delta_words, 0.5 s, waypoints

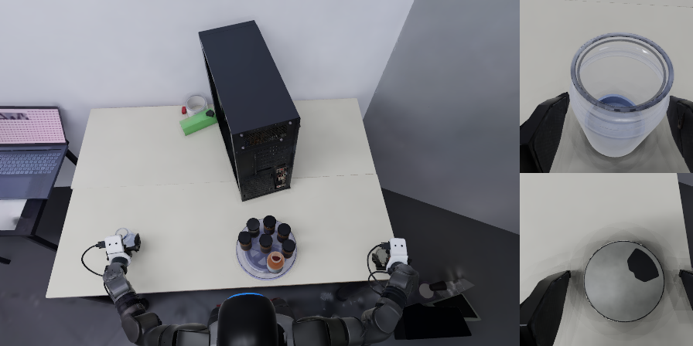R 421 1102 265, 2 82 57, 100 0 -3, 75. L -470 1072 322, -14 47 87, 99 0 16, 71. Camera 1117, -1 88 47, 100 1 0

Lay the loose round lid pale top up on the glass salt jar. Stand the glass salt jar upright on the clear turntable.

R left 2 away 1 ccw 1 close 62 L right 0 tipaway 0 close 59
